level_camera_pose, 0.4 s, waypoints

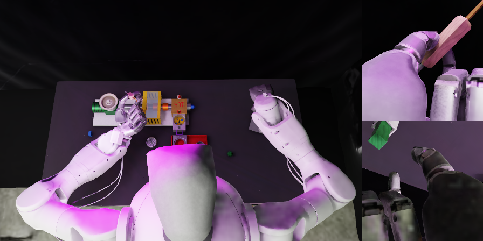R 319 1120 496, 21 97 8, -21 12 -97, 32, tips -50 -73 201, -47 -113 199, -28 -77 98, -6 -78 91, 12 -85 82. L -182 923 441, 4 -91 41, 92 19 33, 13, tips -43 86 192, -44 107 193, -26 79 99, -6 81 93, 13 87 83. Camera 1262, 0 94 35, 100 0 0
R580780374521597508479512403032t500500500i500500500m500500500r500500500l500500500 L455731360504409541592519533013t500500500i500500500m500500500r500500500l500500500

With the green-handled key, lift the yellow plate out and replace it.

R586778374529596500479506402034 L455731360504409541592519533000t500499500
